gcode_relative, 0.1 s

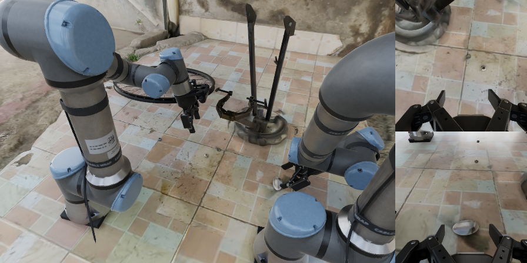R 265 -303 44, 2 65 -76, 100 -3 0, 88. L 395 53 101, 3 -27 -96, -100 -4 -2, 88. Camera -400 -177 768, 74 21 -64, 27 -96 0

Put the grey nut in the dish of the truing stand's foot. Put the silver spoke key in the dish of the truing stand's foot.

T2 G91 G1 X-11.1 Y-8.8 Z-9.9 A0.3 B0.2 C-2.8 S87.6
